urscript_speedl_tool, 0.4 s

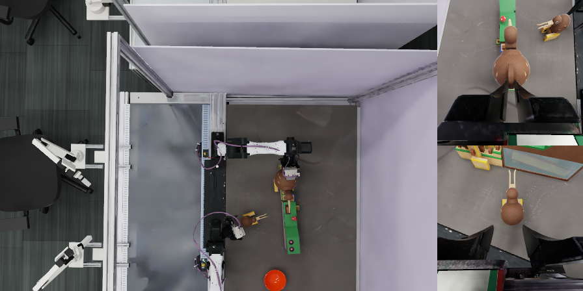R 57 1931 -367, 80 51 31, 35 3 -94, 70. L 297 1840 -97, 6 55 -83, -100 0 -7, 13. Camera 2009, -3 100 2, 100 3 0

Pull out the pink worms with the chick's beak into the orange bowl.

speedl(in_tool([-0.002, 0.006, 0.007, 0.00, 0.01, -0.03]), a=5) # right
rq_move(51) # right
speedl(in_tool([0.000, 0.000, 0.000, 0.00, 0.00, 0.00]), a=5) # left
rq_move(255) # left
